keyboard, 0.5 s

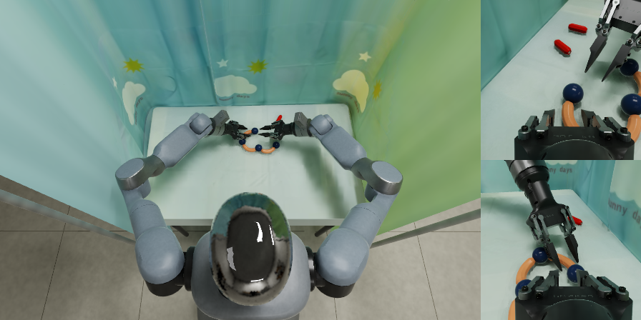R 74 1158 650, -81 54 22, 24 -3 97, 26. L 13 1200 671, 66 70 27, 38 0 -93, 41. Camera 1215, -2 92 40, 100 2 0

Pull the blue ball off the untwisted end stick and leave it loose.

R> a6 w14 k2 e10 L> a1 f1 x1
